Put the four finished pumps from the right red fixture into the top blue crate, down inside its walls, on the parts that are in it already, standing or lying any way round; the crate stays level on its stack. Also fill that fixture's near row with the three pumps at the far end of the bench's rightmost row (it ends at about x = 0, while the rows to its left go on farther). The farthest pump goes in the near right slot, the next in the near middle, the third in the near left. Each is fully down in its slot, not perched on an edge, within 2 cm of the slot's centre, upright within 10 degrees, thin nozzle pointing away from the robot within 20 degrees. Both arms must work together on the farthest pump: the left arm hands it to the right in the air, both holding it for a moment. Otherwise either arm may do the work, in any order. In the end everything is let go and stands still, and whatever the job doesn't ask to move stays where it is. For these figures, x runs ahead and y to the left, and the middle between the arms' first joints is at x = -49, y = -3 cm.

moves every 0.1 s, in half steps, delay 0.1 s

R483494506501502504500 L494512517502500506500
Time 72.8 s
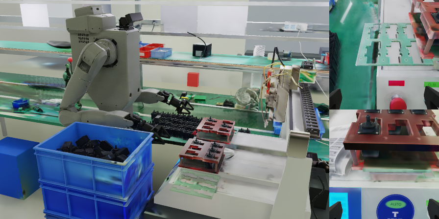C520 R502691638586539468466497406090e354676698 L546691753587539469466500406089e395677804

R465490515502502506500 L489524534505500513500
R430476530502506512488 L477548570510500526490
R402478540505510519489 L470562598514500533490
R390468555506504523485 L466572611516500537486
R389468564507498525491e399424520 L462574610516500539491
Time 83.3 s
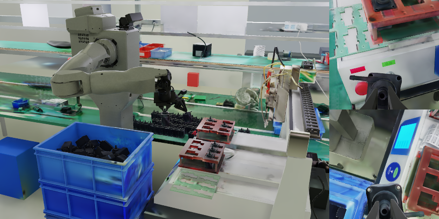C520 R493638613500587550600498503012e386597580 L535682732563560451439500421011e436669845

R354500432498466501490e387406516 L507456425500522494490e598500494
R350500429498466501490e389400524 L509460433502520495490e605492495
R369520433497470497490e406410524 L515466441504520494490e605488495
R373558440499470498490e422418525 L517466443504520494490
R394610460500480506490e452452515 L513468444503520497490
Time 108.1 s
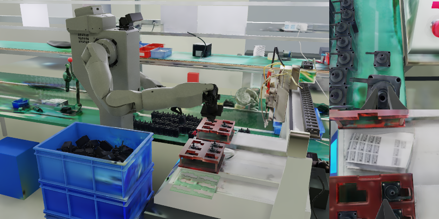C520 R562658625518586547593501463000e444626598 L531707785566571475465499406011e412646866

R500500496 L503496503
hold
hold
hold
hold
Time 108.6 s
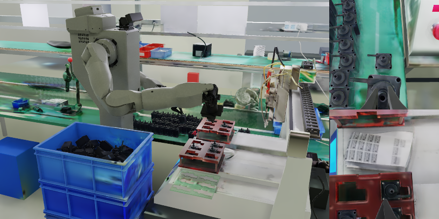C520 R562658625519586547593500462000e444627598 L532707785566571475466499406011e413646866

hold
R500518496500502500514
R503536490500502500509
R505564485500502500519
R505586485500502500512
R502578495501502502514
R499558503501502504508
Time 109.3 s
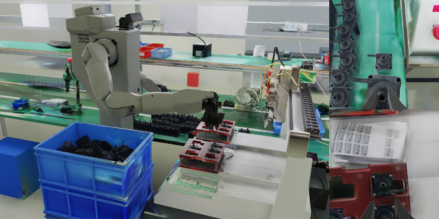C520 R563671619521587545591499459025e444629600 L532707785566571475466499406011e413646866

R502532506
R505518507
R505514509
R503518509
R503512508
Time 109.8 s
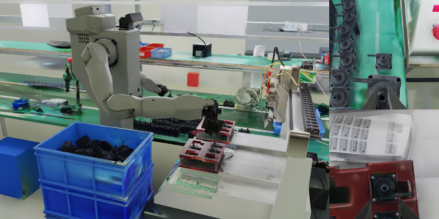C520 R564676620521587545591499459028e444632601 L532707785566571475466499406011e413646866

R500506506
R500504504
R500504506
R500504504
R500504504
R500502504
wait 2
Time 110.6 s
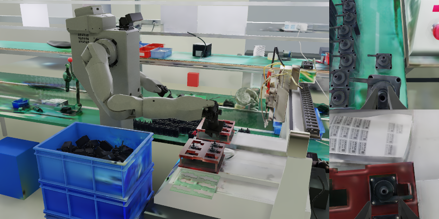C520 R564677621521587545591499459028e445633602 L532707785566571475466499406011e413646866

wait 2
R502518506
R503536509
R503546514500498500494
R501546515500498500494
R502532510
R502520506
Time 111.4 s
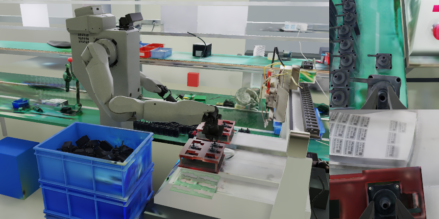C520 R565686624521587545592499460022e445636604 L532707785566571475466499406011e413646866

R503508501
hold
R502498499500500500479
R502500499500500500479
R502498499500500500489
